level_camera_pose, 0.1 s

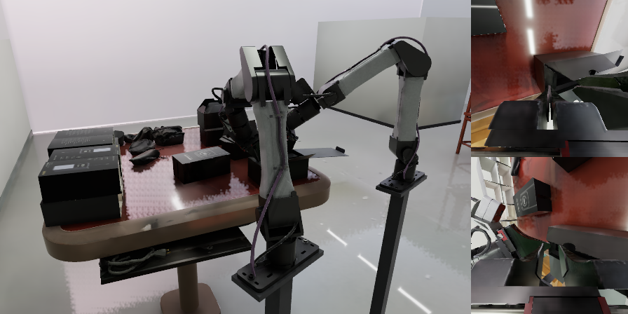R 104 350 1037, -75 61 26, 66 69 30, 32. L 65 382 997, 27 85 46, 81 -45 38, 0. Camera 469, 0 36 93, 100 1 0
R526587509425561526566569530032 L516596499527585546581455538000

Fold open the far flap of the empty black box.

R526589509426562526567568530032 L519599497530586541580454539000
